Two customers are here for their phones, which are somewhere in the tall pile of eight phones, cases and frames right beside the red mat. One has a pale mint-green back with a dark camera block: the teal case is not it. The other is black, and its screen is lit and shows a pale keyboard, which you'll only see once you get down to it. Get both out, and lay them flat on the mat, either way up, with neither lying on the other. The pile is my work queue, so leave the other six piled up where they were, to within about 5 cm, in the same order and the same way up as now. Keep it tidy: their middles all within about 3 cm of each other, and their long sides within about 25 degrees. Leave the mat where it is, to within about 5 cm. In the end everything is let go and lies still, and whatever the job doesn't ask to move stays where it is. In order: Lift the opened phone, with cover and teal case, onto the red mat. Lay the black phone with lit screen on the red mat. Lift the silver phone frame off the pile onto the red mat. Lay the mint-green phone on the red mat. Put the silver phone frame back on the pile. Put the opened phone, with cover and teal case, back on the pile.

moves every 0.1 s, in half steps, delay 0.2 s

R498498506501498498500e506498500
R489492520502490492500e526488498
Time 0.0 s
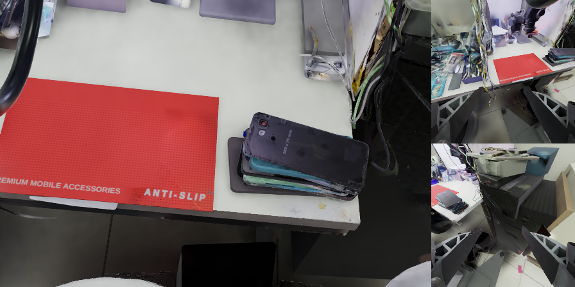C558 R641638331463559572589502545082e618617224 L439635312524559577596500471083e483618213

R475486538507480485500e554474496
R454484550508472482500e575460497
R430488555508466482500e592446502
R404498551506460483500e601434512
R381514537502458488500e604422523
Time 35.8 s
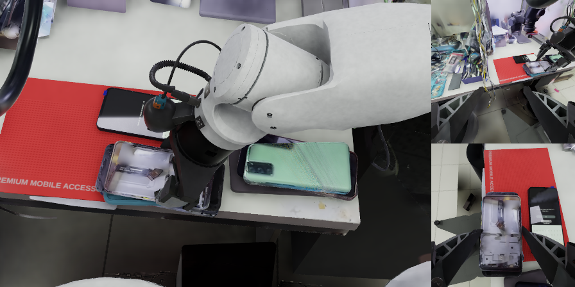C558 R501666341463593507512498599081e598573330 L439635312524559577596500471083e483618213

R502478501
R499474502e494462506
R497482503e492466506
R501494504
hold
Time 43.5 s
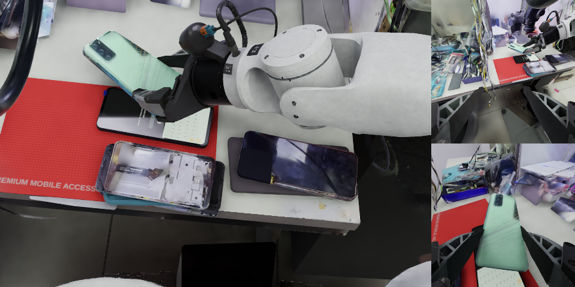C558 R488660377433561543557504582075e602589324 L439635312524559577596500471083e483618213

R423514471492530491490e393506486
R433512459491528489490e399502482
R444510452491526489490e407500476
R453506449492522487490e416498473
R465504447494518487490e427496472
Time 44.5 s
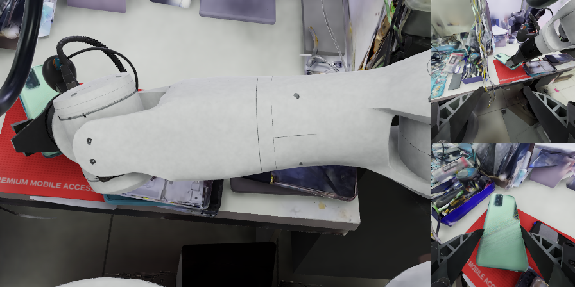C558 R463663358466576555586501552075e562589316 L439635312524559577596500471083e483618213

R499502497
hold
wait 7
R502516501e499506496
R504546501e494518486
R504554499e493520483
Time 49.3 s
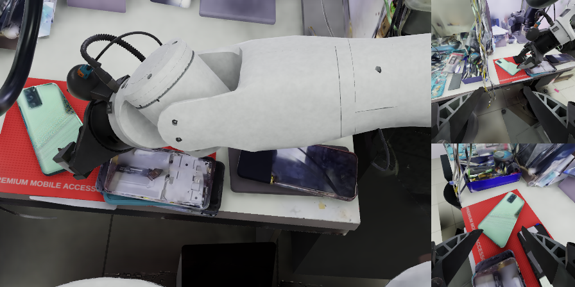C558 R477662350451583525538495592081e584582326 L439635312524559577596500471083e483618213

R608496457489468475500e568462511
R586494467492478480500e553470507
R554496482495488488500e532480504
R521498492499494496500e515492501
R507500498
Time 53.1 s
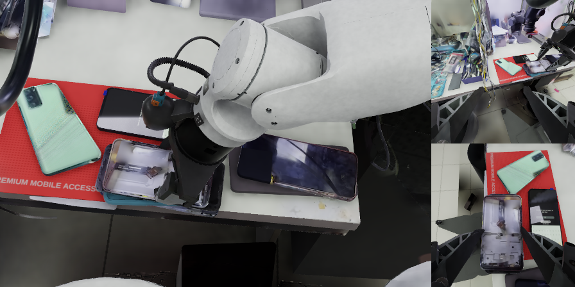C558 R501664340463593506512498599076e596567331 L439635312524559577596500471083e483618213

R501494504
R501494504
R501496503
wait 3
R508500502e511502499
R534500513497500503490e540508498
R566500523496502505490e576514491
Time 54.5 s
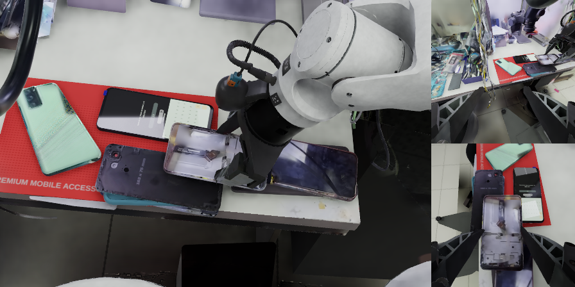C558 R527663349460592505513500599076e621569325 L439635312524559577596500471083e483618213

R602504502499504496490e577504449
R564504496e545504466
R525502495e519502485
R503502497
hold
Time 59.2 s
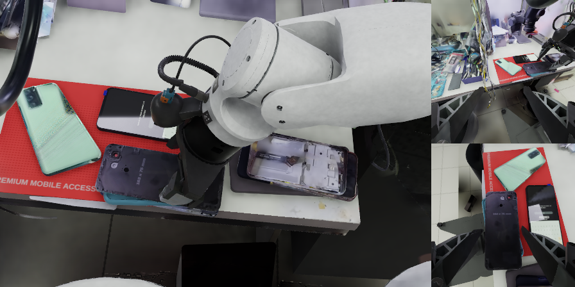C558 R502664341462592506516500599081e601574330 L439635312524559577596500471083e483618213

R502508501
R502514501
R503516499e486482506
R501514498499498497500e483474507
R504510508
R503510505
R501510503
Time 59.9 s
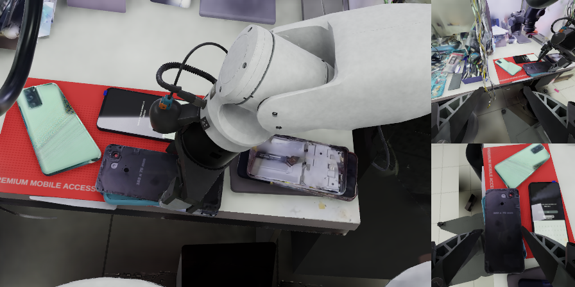C558 R502667340463593505515500599081e599572330 L439635312524559577596500471083e483618213

R500510500e491484503
R502510501e491482503
R504508506
R503510503
R500508500
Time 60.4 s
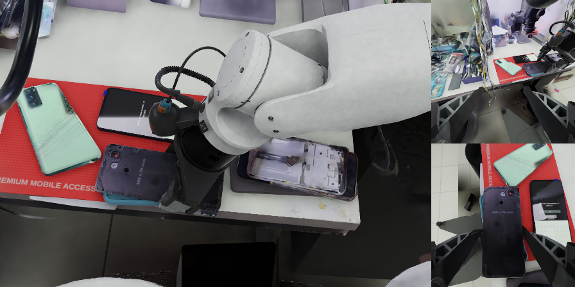C558 R502669341463593505515500599081e597571330 L439635312524559577596500471083e483618213

R501510498
R500510500e493490502
R502510501e493490502
R503508503
R503506503
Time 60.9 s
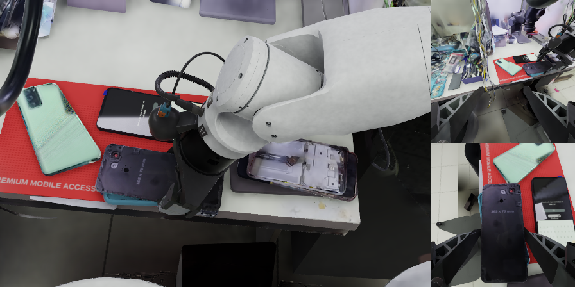C558 R502671340463593505515500599081e596571331 L439635312524559577596500471083e483618213

R502504501500498500460
R502502501500498500460
R502502501500500500460
R500502500500500500460
R502502501500500500460
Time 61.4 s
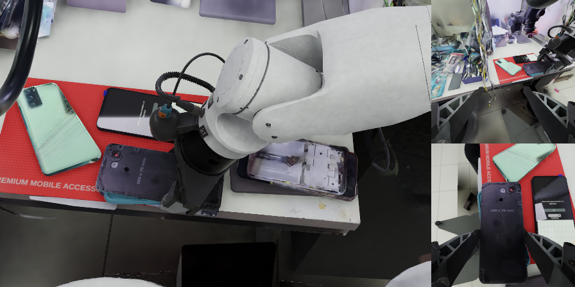C558 R502672341463593505514500599075e596570331 L439635312524559577596500471083e483618213

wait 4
R499480502e506488502
R499438502e515464505
R499420504e520454504
R494448506e512470502
R499484502
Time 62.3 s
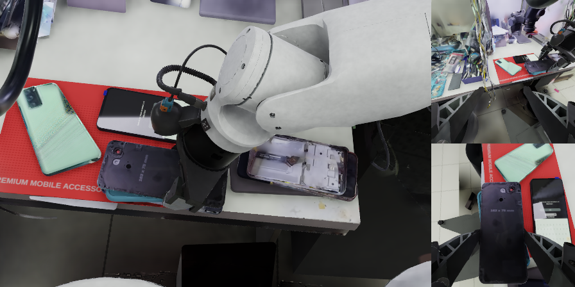C558 R503663340464593505515501599075e597567331 L439635312524559577596500471083e483618213

R500496500
R499496502
R499496502
R499496502
R499496502
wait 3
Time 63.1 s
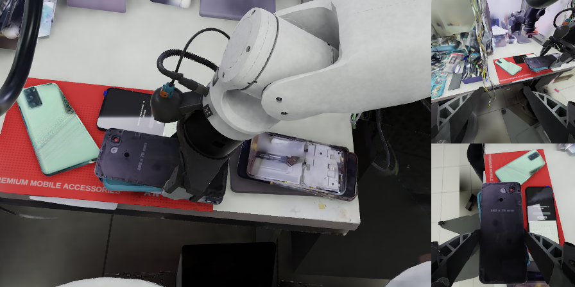C558 R503661341463593505514500599075e599565331 L439635312524559577596500471083e483618213

hold
R510500503e513502500
R534500513499502504490e541508496
R566502523e577516489
R596504527497502503490e605522479
R618504526497504503490e621522465
R634504522497506501490e627520451
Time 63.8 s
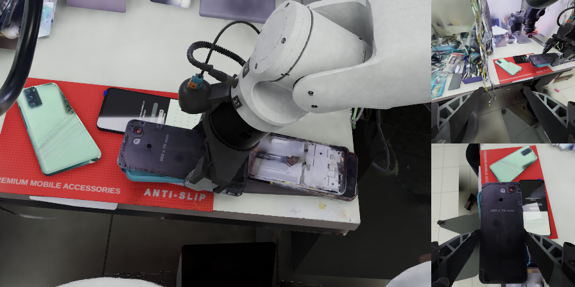C558 R515661345461592505515501599075e612566328 L439635312524559577596500471083e483618213

R636506515498506499490e620516442
R626506507501506498490e602510438
R603504500501506496490e579506446
R563502495e545504464
R523502495e518502485
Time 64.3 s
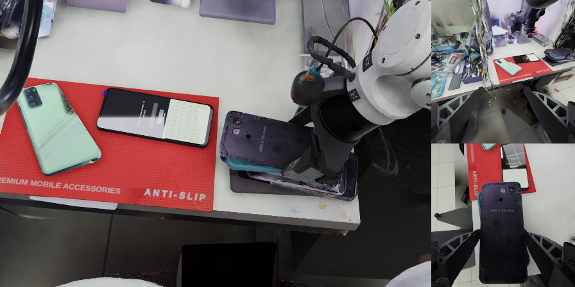C558 R549662350463593508520500598075e637570317 L439635312524559577596500471083e483618213

R503502497
R497502497
R499502497
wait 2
R499504497
R499508497
R500510500
R502510501
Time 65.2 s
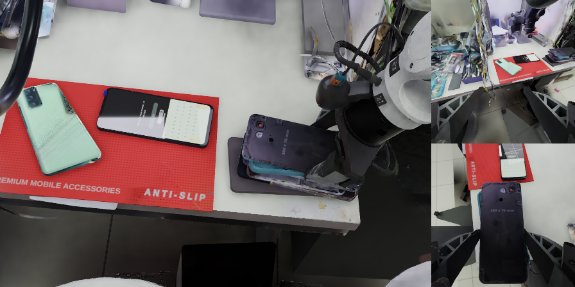C558 R550662349463593507520500598075e641570314 L439635312524559577596500471083e483618213

R502510501e493488508
R500510500e492486510
R503508503
R503508503
R501508503
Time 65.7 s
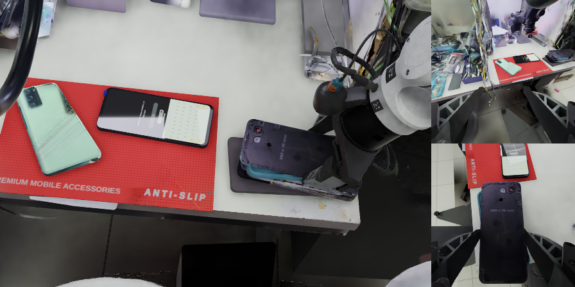C558 R550665349463593507520500598075e640569315 L439635312524559577596500471083e483618213

R501506503
hold
hold
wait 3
R500500500500500500514
R500500500500500500507
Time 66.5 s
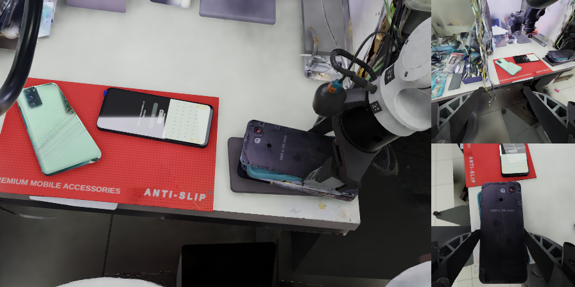C558 R550666349463593507520500598075e640569315 L439635312524559577596500471083e483618213

R500500500500500500506
hold
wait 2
R500488500
R500476500
R500466500
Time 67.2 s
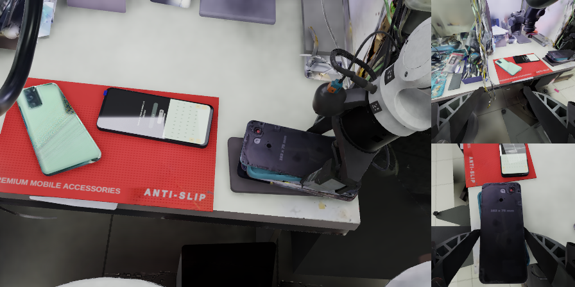C558 R550664349463593507520500598081e640568315 L439635312524559577596500471083e483618213

R502466501
R500468500e502472501
R499474502e499470504
R501474503
R501472498
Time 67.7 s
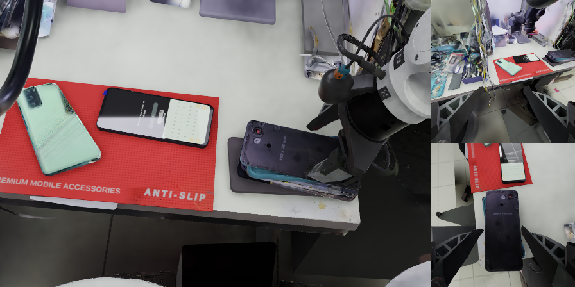C558 R550657350463593508520500598081e641564315 L439635312524559577596500471083e483618213

R501468498
R500466500
R500466500e500468500
R500474500e497466501
R501486503
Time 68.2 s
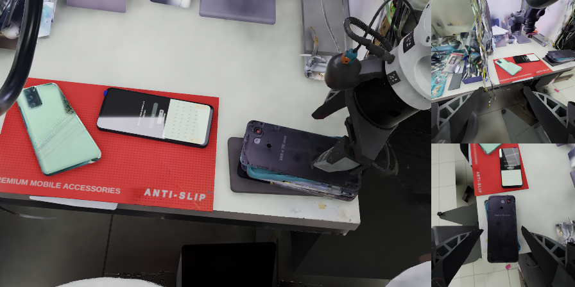C558 R550650349463593507520501598081e642560314 L439635312524559577596500471083e483618213

hold
hold
hold
hold
hold
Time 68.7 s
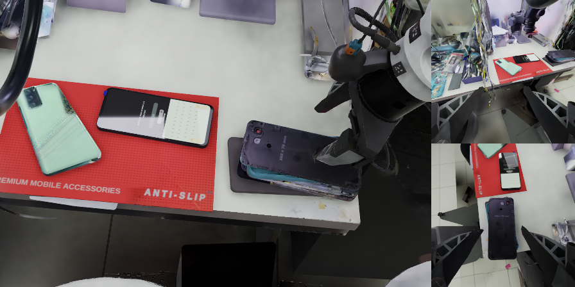C558 R550649350463593508520500598081e641557315 L439635312524559577596500471083e483618213

hold
hold
hold
hold
hold
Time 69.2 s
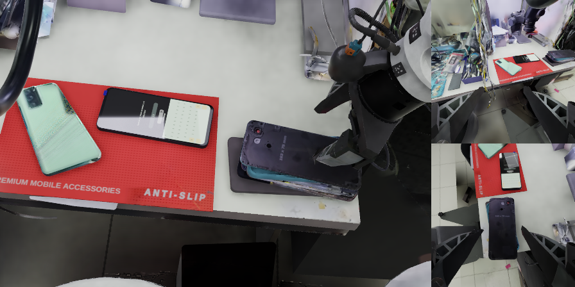C558 R550649349463593507520500598081e641557315 L439635312524559577596500471083e483618213

hold
hold
hold
hold
hold
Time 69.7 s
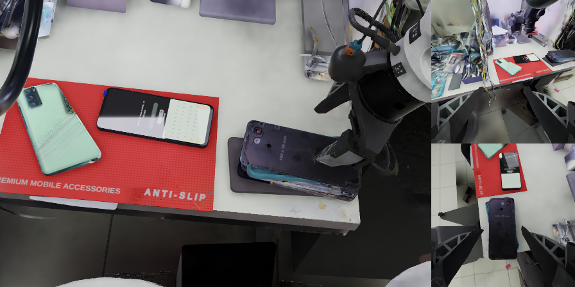C558 R550649349463593507520500598081e641557315 L439635312524559577596500471083e483618213

done
